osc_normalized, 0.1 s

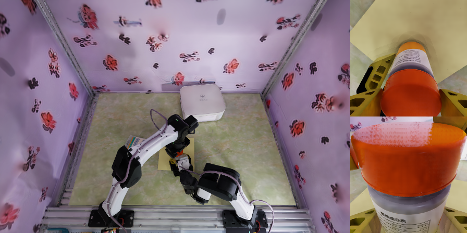R 286 -1 42, 93 31 -17, 32 -95 2, 52. L 291 3 112, 1 0 -100, 71 -71 0, 51. Camera -83 17 985, 55 0 -83, 0 -100 0

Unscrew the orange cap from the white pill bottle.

[-0.001, 0.007, 0.007, 0.005, 0.000, 0.018, 0.25, 0.005, -0.008, 0.042, 0.000, -0.007, 0.001, 0.18]
